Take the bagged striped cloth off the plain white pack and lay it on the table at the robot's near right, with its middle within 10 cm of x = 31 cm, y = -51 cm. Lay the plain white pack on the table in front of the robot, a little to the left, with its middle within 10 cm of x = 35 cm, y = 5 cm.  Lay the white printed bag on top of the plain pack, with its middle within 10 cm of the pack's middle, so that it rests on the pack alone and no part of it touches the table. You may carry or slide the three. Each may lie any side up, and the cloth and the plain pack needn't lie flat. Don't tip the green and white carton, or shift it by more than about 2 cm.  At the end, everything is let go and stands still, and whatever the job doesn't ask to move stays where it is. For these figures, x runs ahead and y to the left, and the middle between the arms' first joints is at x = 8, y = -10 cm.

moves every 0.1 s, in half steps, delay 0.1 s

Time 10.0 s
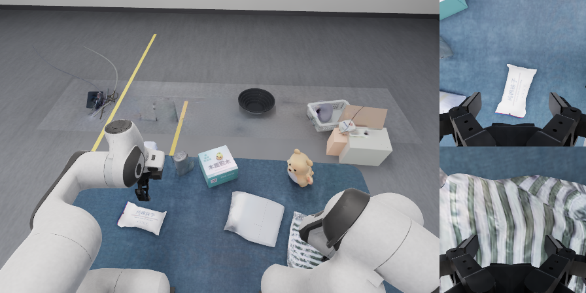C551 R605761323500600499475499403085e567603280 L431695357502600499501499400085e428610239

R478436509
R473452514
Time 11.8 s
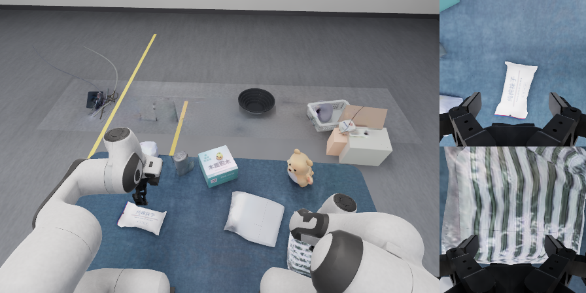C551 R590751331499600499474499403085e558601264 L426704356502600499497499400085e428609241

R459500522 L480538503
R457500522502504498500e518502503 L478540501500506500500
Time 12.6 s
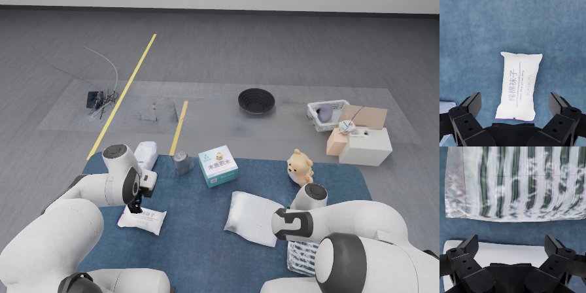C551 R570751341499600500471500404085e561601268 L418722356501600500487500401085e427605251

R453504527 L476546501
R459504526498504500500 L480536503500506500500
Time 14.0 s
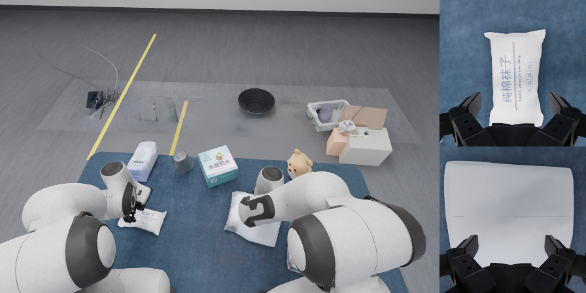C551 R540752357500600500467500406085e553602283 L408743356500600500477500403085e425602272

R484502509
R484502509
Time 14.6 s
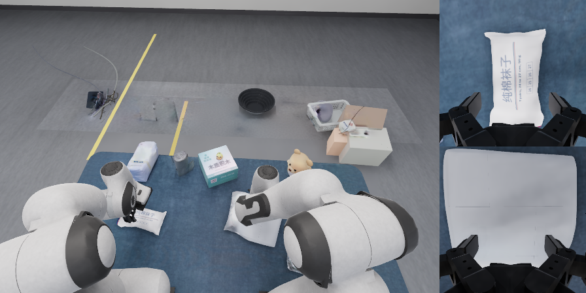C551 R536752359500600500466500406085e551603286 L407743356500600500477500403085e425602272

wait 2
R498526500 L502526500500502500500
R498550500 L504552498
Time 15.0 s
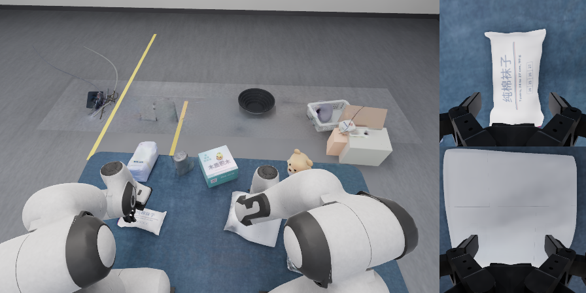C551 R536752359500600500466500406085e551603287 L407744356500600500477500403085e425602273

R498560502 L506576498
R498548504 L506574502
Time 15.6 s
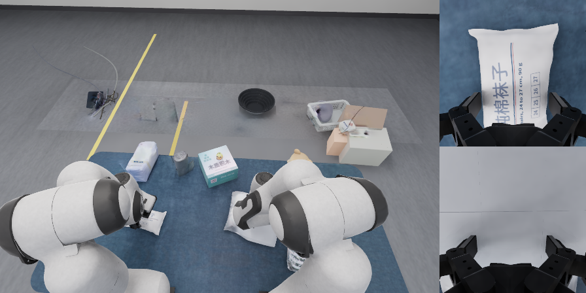C551 R536764359500600500466500406085e547607299 L408761356500600500476500403085e425605296

R433510482 L502534502
R435508482 L504520504
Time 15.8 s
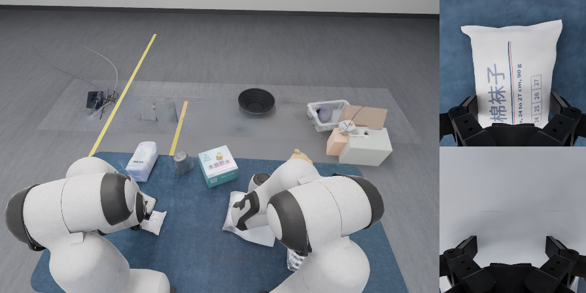C551 R532764358500600500466500406085e546608299 L408765355500600500476500403085e425607301

R443506483 L500510502
R447506487 L500504500
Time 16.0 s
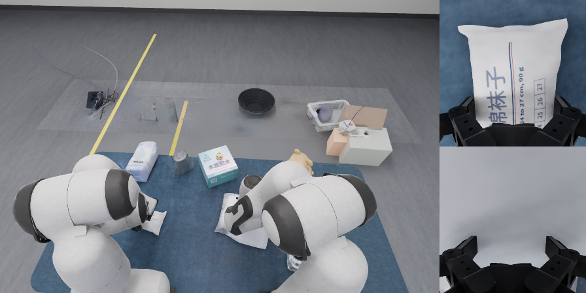C551 R525764356500600500466500406085e543608299 L408767356500600500476500403085e425608304

R427506480 L502504500
R421506478 L502504500500502500460
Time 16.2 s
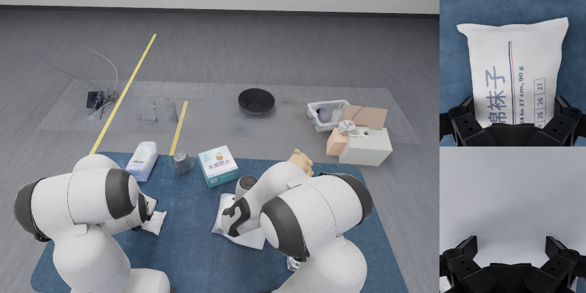C551 R519764355500600500466500406085e542608298 L408768356500600500476500403085e425608304

R431506480 L502502502500502500460
R433506482 L500500502500500500460
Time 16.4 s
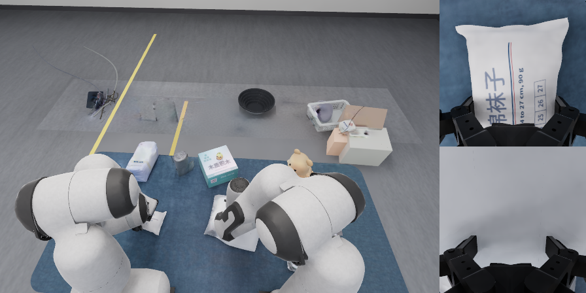C551 R511764353500600500466500406085e539608298 L408768356500600500476500403078e425609305

R429506480 L500500498500500500460
R427506480 L502498496500500500460
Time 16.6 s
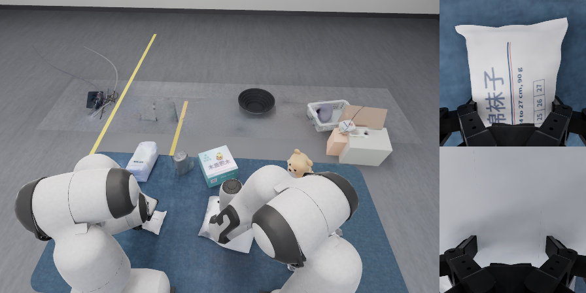C551 R506764352500600500466500406085e537608298 L408768356500600500476500403073e425609305

R429506482 L502498496500500500460
R431508482 L502478496500500500460
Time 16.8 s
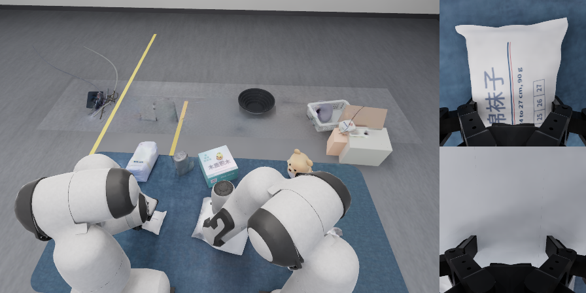C551 R497764350500600500466500406085e534609297 L408768356500600500475500403072e425608304

R431508480 L502460498
R429508480 L504448498
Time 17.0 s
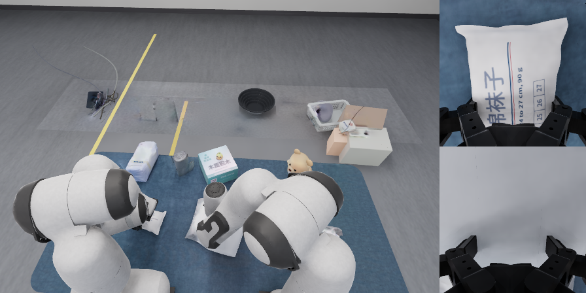C551 R490764348500600500466500406085e532610297 L408766356499600500475500403072e425607302

R429506480 L498440496
R429506482 L494434496
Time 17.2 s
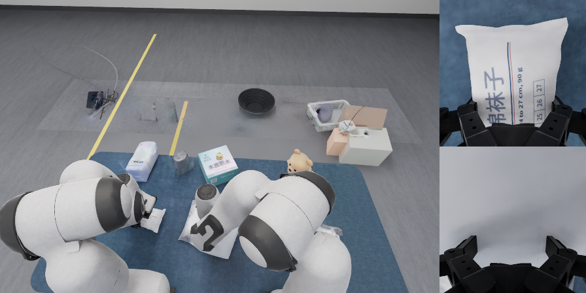C551 R483764346500600500466500406085e529611297 L408760356500600501475500403072e425605294

R431506482 L492426498
R429508482 L492440496
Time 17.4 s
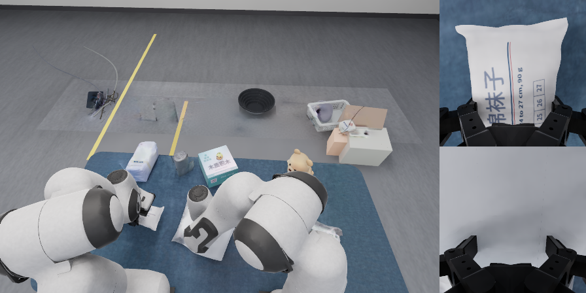C551 R475764345500600500466500406085e526612297 L407753356500600501475501403072e424603285

R429508482 L492460496
R433508482 L494470498
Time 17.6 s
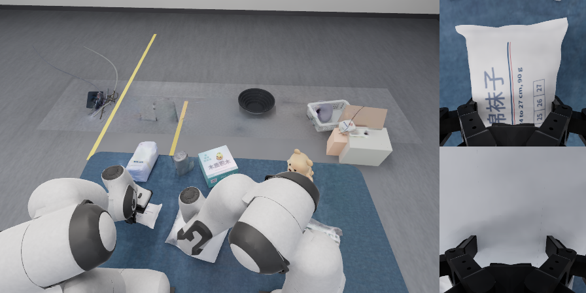C551 R468764343500600500466500406085e523613297 L407748356500600501475501403072e423602277

R445506483 L496480498
R455504487 L498490498
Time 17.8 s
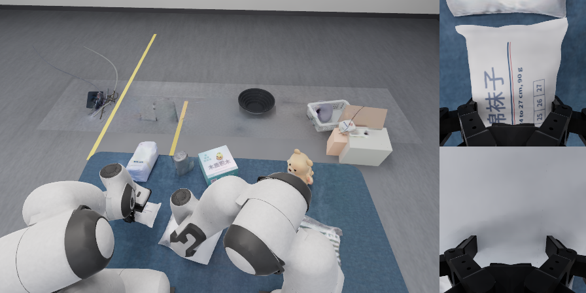C551 R462764341500600500466500406085e521614297 L406745356500600500475500403072e423602274

R476482493
R492460498
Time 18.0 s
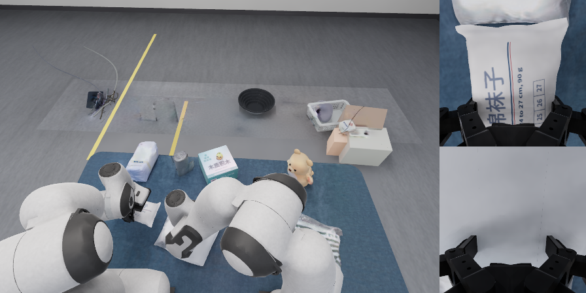C551 R458764340500600500466500406085e519614296 L406745356500600500475500403072e423602273

R516446501
R526450501
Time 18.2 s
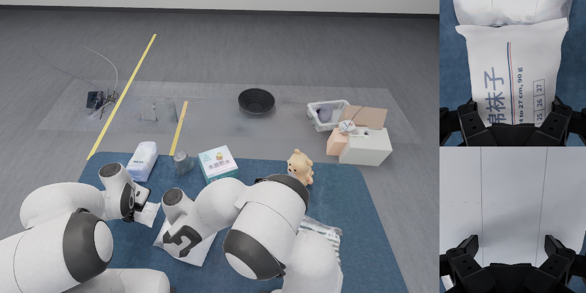C551 R457759340500600500466500406085e521613295 L406745356500600500475500403072e423602273

R528468496
R520476497
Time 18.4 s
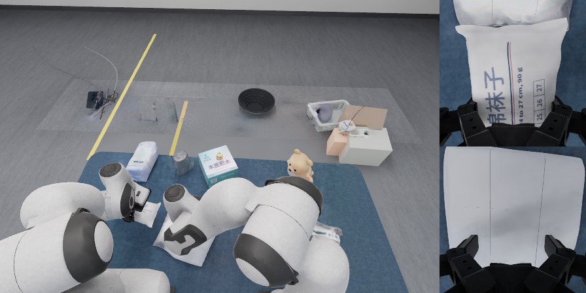C551 R460754341500600500466500406085e526610292 L406745356500600500475500403072e423602273

R510486497
R510486499
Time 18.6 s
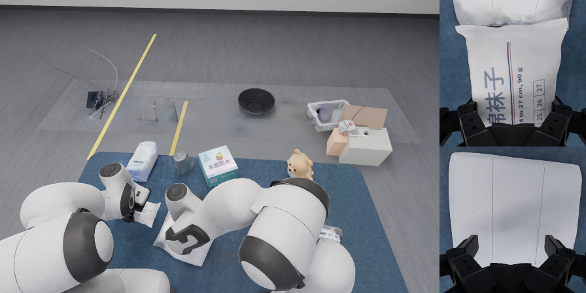C551 R461753340500600500466500406085e527609291 L406745356500600500476500403072e423602273

R512490499
R516488499
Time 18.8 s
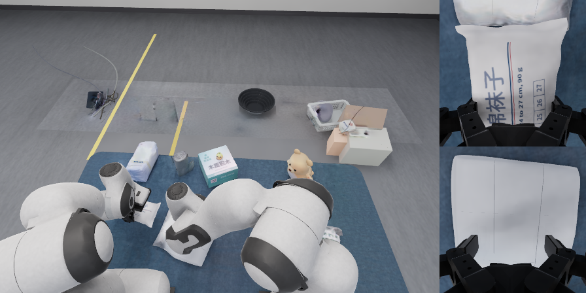C551 R462751340500600500466500406085e529608290 L406745356500600500476500403072e423602273

R514488499
R512490499
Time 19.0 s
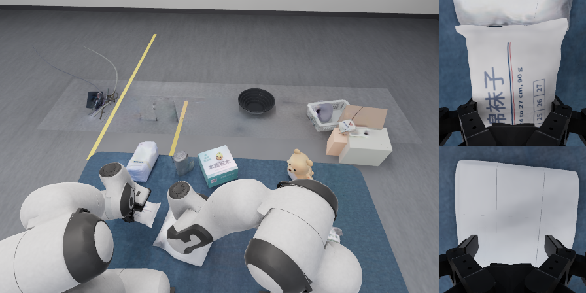C551 R464750341500600500466500406085e530608289 L406745356500600500476500403072e423602273

R510490499
R510490499
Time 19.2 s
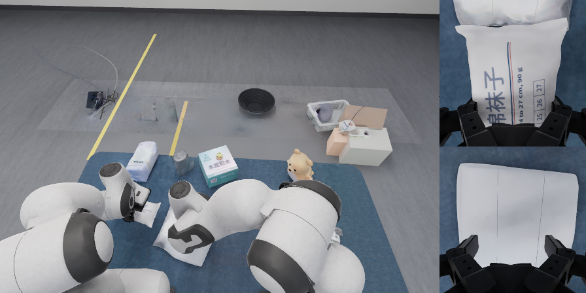C551 R465749341500600500466500406085e531607288 L406745356500600500476500403072e423602273

R506494498
R504498500
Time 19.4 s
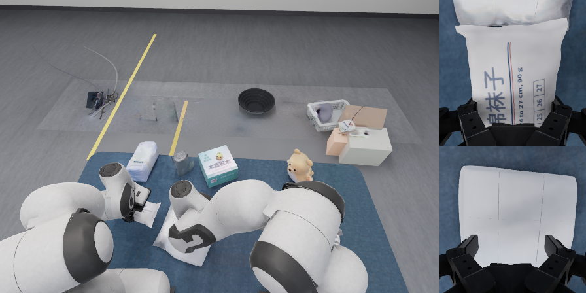C551 R466748340500600500466500406085e532607287 L406745356500600500476500403072e423602273

hold
hold
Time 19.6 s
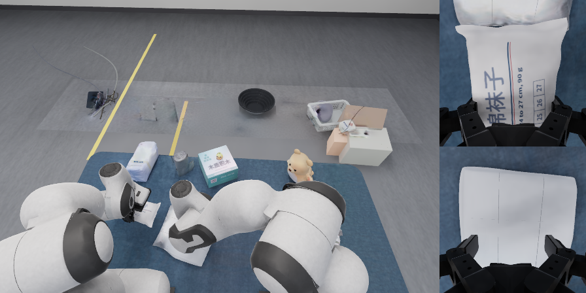C551 R466748340500600500466500406085e532606287 L406745356500600500476500403072e423602273

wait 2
R526494501 L526502493
R550486503 L549502483500502500490
R570480506 L571504478500504500490
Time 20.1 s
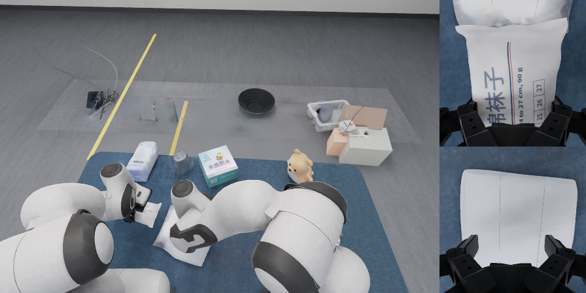C551 R467748340500600499466500406085e533606287 L407745355500600500476500403072e423602273

R570478506 L571504480500504500490
R566482504 L567506482
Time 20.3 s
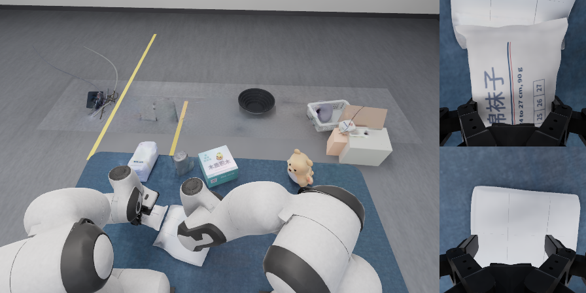C551 R476745341500600500466500406085e539604283 L416745352499600500474499404072e425602269

R566482504 L569506482502504498490
R568480504 L571504480
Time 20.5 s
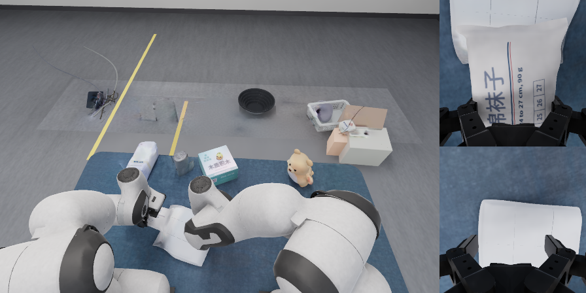C551 R483743342500600500466500406085e543603280 L422746350499600499472499404072e425602267

R568480504 L569504480502504498490
R568480504 L571504480
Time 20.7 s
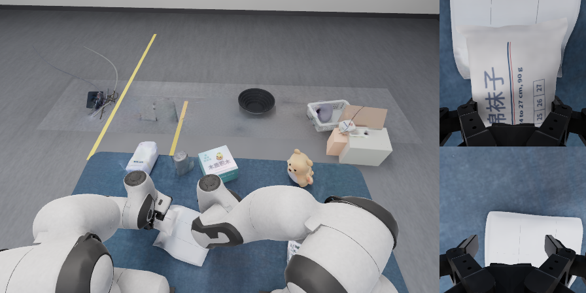C551 R490741342500600499465499406085e548602277 L429746348500600500471500404072e426603265

R568482506 L571506480500502500490
R568482506 L571506480500504500490
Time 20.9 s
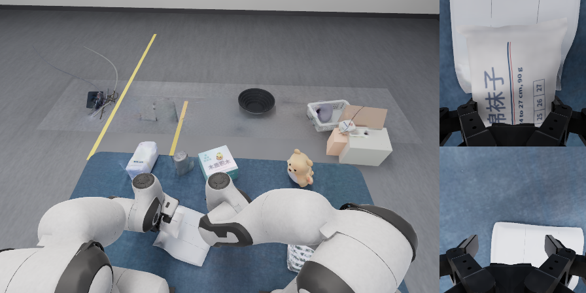C551 R495740343500600499465499406085e551601274 L434746347500600500470500405072e426603264

R570480506 L571504480
R570480506 L569504480502504498490
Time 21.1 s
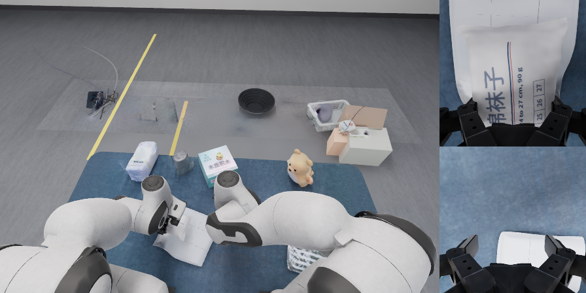C551 R504737344500600499465499406085e556601269 L443747344499600499468499405072e426603264

R568480506 L567506478
R568482506 L555512483502502498490e456502539
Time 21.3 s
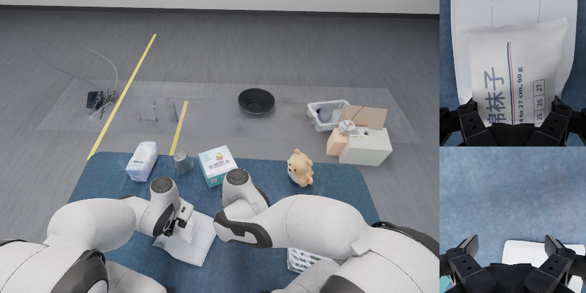C551 R511735344500600499465499406085e560601265 L450747342499600499467499406072e424603265

R566482506 L543518488504502498490e455502551
R560484505 L535520490
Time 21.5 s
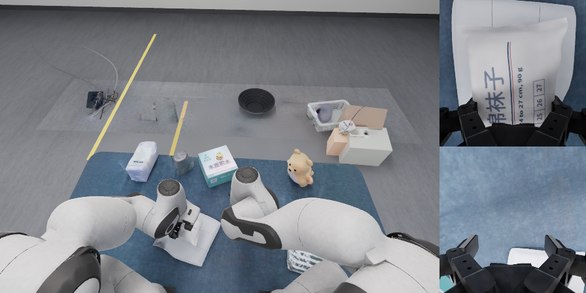C551 R517733345500600499466499406085e563602261 L455748340499600499466499406072e420603268

R540488504 L526514493502502498490
R530492502 L516520497
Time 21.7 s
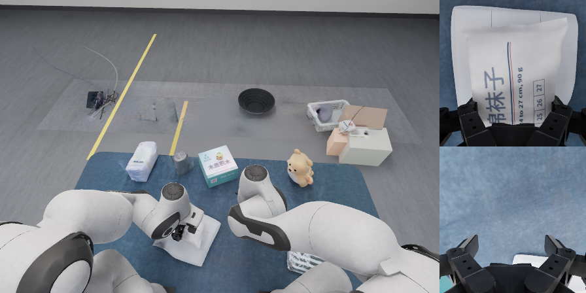C551 R523732345500600499465499406085e566603258 L459750339499600500465500406072e417603273

R528492502 L510526501e542496536
R532492504 L512532499e552496541
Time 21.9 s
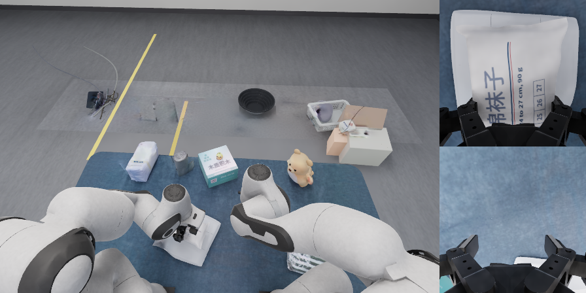C551 R525731345500600499466499406085e566603257 L460751338500600500465500406072e417603274

R522494503 L510520499
R508498500 L502512502
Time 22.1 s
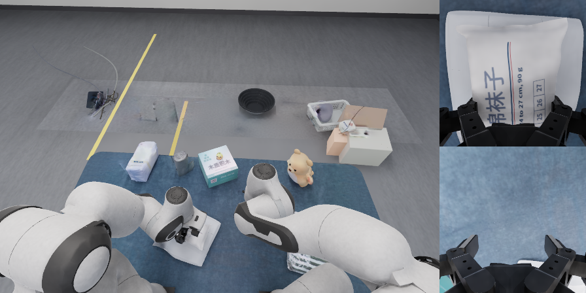C551 R529730346500600499466499406085e567603255 L461755338500600500465500406072e423603279

L500512504
L502518502
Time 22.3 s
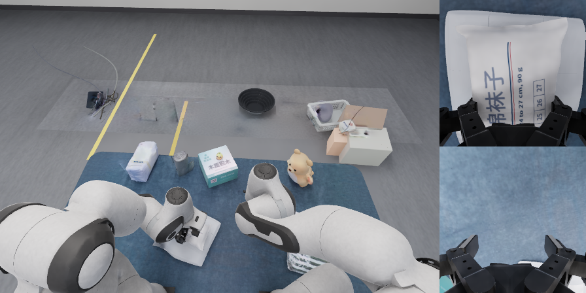C551 R529730345500600499466499406085e568603254 L461756338500600500465500406072e424603281

L504520502
L502516502
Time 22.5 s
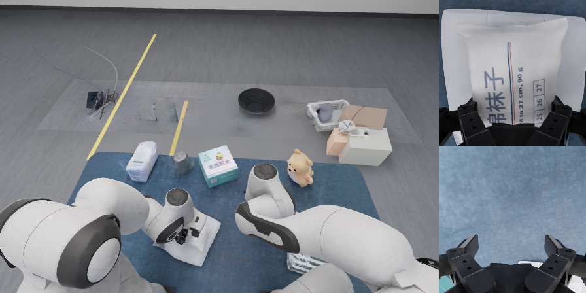C551 R529730345500600499466499406085e568603254 L461757338500600500465500406072e426603282

L500516502
L500510502
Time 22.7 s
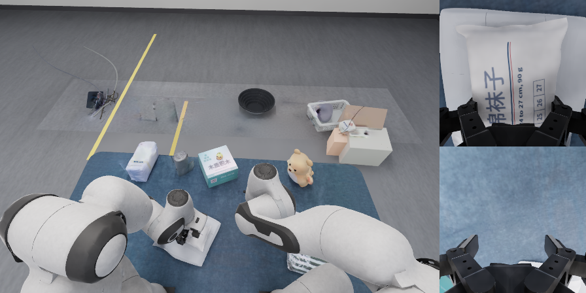C551 R529730345500600500466500406085e568603254 L461759338500600500465500406072e429603285

L502504502
hold
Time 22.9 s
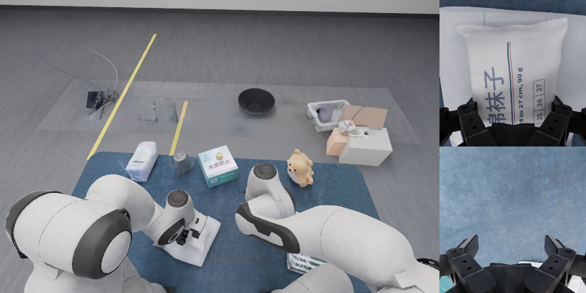C551 R529730346500600500466500406085e568603254 L461760338500600500465500406072e430603286

hold
L500498502500500500514
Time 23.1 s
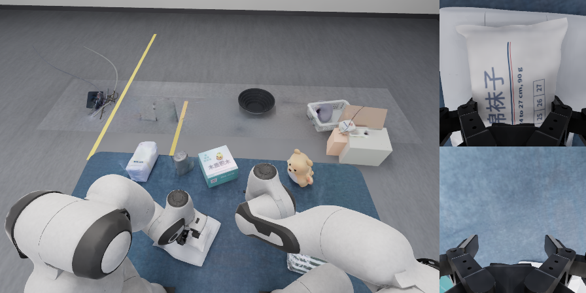C551 R529730345500600500466500406085e568603254 L461760338500600501465500406072e430603286

L500498502500500500513
L500496502498500500513
